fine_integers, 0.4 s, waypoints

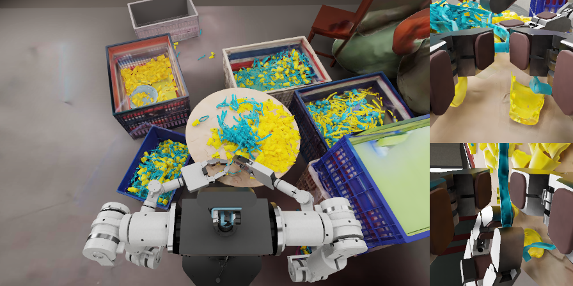R 452 -85 61, 62 69 -37, -24 -29 -93, 29. L 422 -42 46, 39 -92 -9, -92 -39 0, 22. Camera -102 27 1354, 46 1 -89, 0 -100 -1
45172,-8481,6093,-18580,6936,-4837,2933,42231,-4190,4571,15808,-10431,14391,2187

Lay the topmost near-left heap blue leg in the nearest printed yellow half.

44647,-9621,6629,-18486,6843,-4547,2962,42231,-4190,4571,15806,-10426,14396,2159
